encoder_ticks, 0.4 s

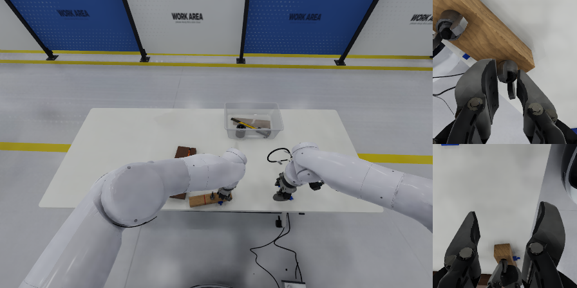R joints 13 -50 -33 -86 156 38 -45, 430 -224 89, 0 7 -100, -100 -2 -1, 53. L joints -9 -100 48 -55 -154 46 25, 434 -18 48, 0 0 -100, 86 -52 0, 17. Camera 174 14 808, 56 2 -83, 3 -100 -1
2190,1476,1669,1066,3827,2476,1532,53,1947,911,2591,1421,297,2575,2331,17

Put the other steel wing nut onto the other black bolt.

2190,1476,1669,1066,3827,2476,1532,54,1947,908,2593,1422,302,2575,2326,32
